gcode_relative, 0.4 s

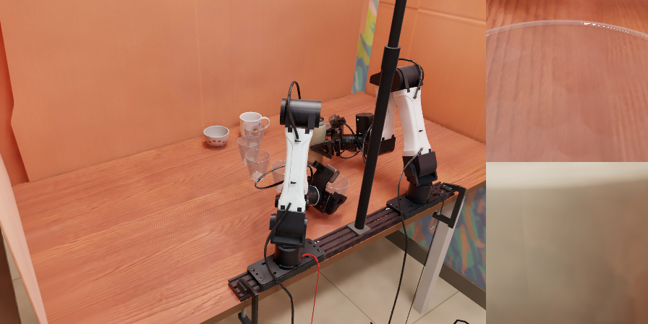R 381 -172 71, 75 65 -16, 65 -76 -2, 88. L 142 -36 43, 5 -95 -30, -100 -5 -1, 74. Camera -588 741 782, 73 -45 -52, -53 -85 0

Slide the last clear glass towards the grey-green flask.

T1 G91 G1 X0.0 Y0.0 Z0.0 A0.0 B0.0 C0.0 S68.1
T2 G91 G1 X0.1 Y-22.7 Z0.5 A0.2 B-0.4 C2.8 S65.2
